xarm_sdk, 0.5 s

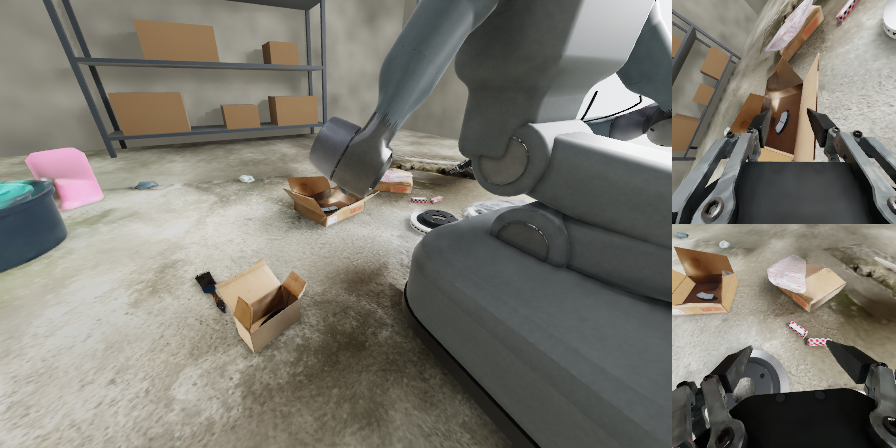R 410 -350 220, 76 18 -62, 26 -97 3, 101. L 474 124 205, 76 -47 -45, -63 -37 -68, 50. Camera -368 635 569, 78 -39 -48, -45 -89 0
right.set_servo_cartesian([410.2, -350.1, 220.4, 176.8, -51.6, 17.5])
right.set_gripper_position(850)
left.set_servo_cartesian([474.3, 124.0, 205.0, -123.5, -35.5, -100.6])
left.set_gripper_position(422)

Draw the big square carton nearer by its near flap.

left.set_servo_cartesian([471.9, 104.8, 153.4, -120.6, -27.8, -110.4])
left.set_gripper_position(419)
